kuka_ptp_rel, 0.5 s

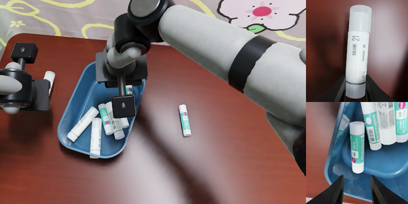R joints -62 2 -64 -50 -51 -47 -62, 513 14 96, 9 -5 -99, 1 100 -5, 31. L joints -60 35 -79 -65 100 34 19, 510 224 50, 34 -3 -94, -9 -100 0, 22. Camera 232 3 601, 41 -9 -91, -10 -99 5

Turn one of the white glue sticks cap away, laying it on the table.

R: PTP_REL {A1 2.87, A2 -3.43, A3 -2.57, A4 0.65, A5 -8.16, A6 5.37, A7 0.59}
R: GRIP(31.4)
L: PTP_REL {A1 0.46, A2 -3.41, A3 -2.25, A4 4.92, A5 0.29, A6 -1.63, A7 -1.80}
L: GRIP(15.4)
